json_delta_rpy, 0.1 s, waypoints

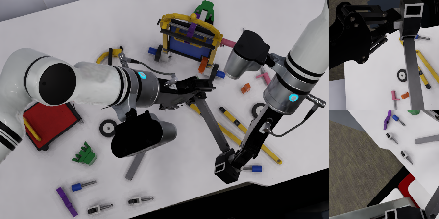R 226 -105 258, -42 47 -78, 58 -53 -62, 14. L 357 -65 261, -2 -65 -76, -1 76 -65, 16. Camera 163 50 978, 25 -7 -97, -27 -96 0

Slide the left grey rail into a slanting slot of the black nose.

{"right": {"position": {"x": 0.2, "y": 0.6, "z": 0.5}, "rotation": {"roll": 0.0, "pitch": -0.1, "yaw": 0.1}, "grip": 0.00}, "left": {"position": {"x": -3.0, "y": 0.0, "z": -1.1}, "rotation": {"roll": -0.3, "pitch": 0.5, "yaw": 0.0}, "grip": 0.00}}
